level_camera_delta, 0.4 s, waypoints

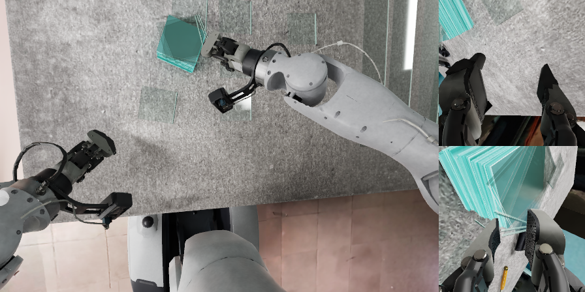R 102 595 167, -69 62 38, -54 -79 30, 25. L -138 546 -60, 40 82 41, -58 57 -58, 47. Camera 711, 21 97 -11, 98 -21 0

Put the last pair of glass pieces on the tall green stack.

R489494505487499475515 L500500500500500500501
